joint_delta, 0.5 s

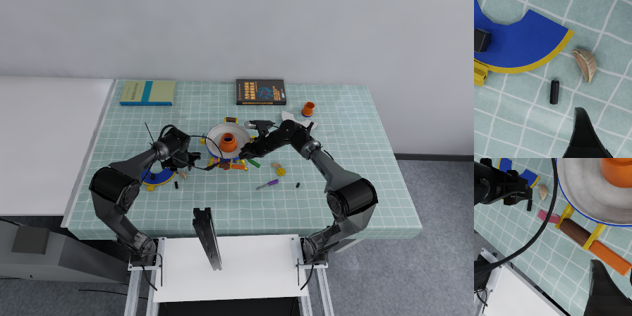R joints 23 89 -69 38 57 -15, 281 -52 210, 11 60 -79, 42 -75 -51, 24. L joints -29 95 -64 8 62 -50, 287 189 98, 5 10 -99, 33 -94 -8, 40. Camera -194 -8 968, 52 -2 -85, -1 -100 2

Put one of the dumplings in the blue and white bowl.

R500500500500500500501 L549524503438468375501
